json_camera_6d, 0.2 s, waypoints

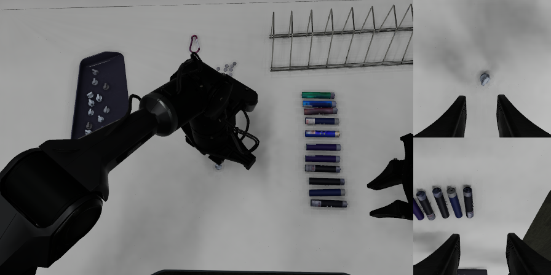R 271 97 774, -50 34 80, -5 91 -42, 39. L 13 26 866, 8 42 90, 78 54 -32, 26. Camera 863, -8 -41 -91
{"right": {"position": [0.271, 0.097, 0.774], "rotation": [0.865, 0.248, 0.436, -0.050, 0.908, -0.416], "gripper": 0.039}, "left": {"position": [0.013, 0.026, 0.866], "rotation": [0.617, -0.733, 0.287, 0.783, 0.536, -0.315], "gripper": 0.026}}

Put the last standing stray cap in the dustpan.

{"right": {"position": [0.271, 0.097, 0.774], "rotation": [0.865, 0.248, 0.436, -0.050, 0.908, -0.416], "gripper": 0.040}, "left": {"position": [0.019, 0.032, 0.870], "rotation": [0.658, -0.698, 0.282, 0.750, 0.575, -0.328], "gripper": 0.027}}
